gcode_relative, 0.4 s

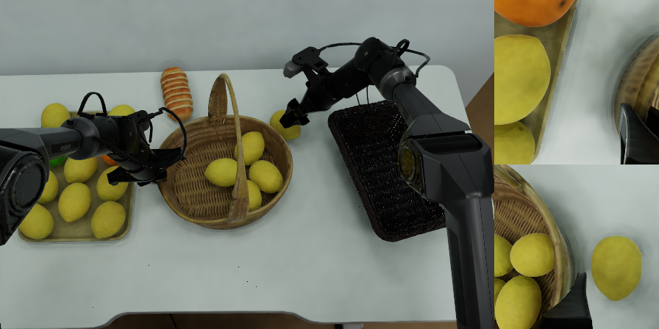R 534 -129 76, 8 48 -87, 70 -65 -30, 77. L 390 155 65, 18 -17 -97, 27 -94 21, 7. Camera -1 6 849, 47 -3 -88, -2 -100 2

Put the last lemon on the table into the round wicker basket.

T1 G91 G1 X0.1 Y13.3 Z-29.9 A0.0 B0.1 C0.1 S74.4
T2 G91 G1 X0.0 Y0.0 Z0.0 A0.0 B0.0 C0.0 S1.6
